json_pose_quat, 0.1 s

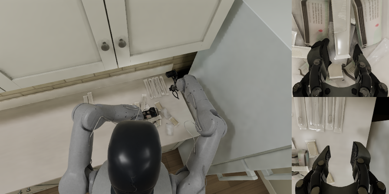R 630 -234 132, 38 17 -91, 41 -91 0, 44. L 388 -33 22, 14 -26 -96, -91 -41 -2, 46. Camera 22 -35 1120, 47 0 -88, 5 -100 2
{"right": {"position": [0.630, -0.234, 0.132], "rotation": [0.044, -0.955, -0.205, -0.211], "gripper": 0.044}, "left": {"position": [0.388, -0.033, 0.022], "rotation": [0.073, 0.828, -0.540, 0.130], "gripper": 0.046}}

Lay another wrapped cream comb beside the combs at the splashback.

{"right": {"rotation": [0.045, -0.955, -0.204, -0.210]}, "left": {"position": [0.388, -0.033, 0.021], "rotation": [0.075, 0.828, -0.540, 0.132], "gripper": 0.003}}
